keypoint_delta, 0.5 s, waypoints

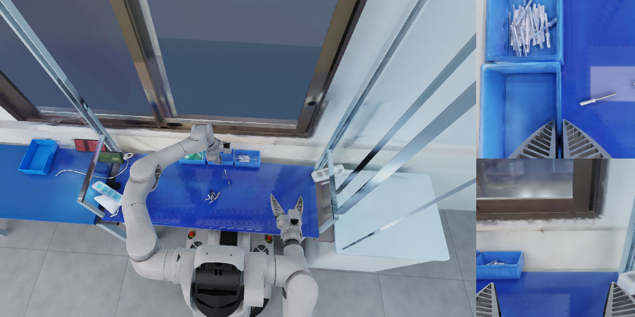R 234 1219 438, 3 39 92, 100 2 -4, 119. L -77 1375 692, 18 98 6, -4 7 -100, 4. Camera 1415, 1 89 46, 100 -1 0

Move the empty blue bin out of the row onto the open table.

L501494498499499504499500495
